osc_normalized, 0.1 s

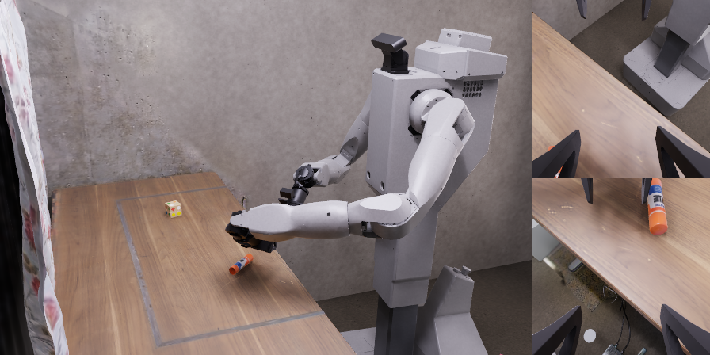R 490 58 80, 53 56 -64, 73 -68 0, 64. L 582 164 77, -52 -56 -65, -74 68 0, 60. Base. Camera 936 1674 875, -21 -91 -34, -97 23 0

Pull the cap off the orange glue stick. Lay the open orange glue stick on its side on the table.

[0.000, 0.000, 0.000, 0.000, 0.000, 0.000, -0.41, 0.000, 0.000, 0.000, 0.000, 0.000, 0.000, -0.33, 0.028, 0.016, -0.002]
